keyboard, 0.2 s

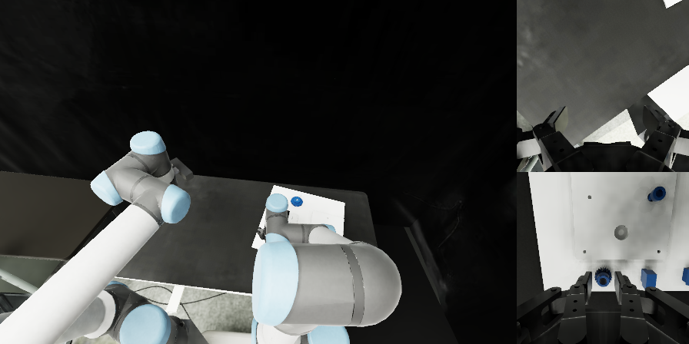R 83 925 482, 0 100 -1, 95 0 -30, 27. L -273 657 472, 0 100 3, 71 2 -70, 85. Camera 964, 2 71 70, 100 -3 0

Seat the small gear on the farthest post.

R> d11 r26 s4
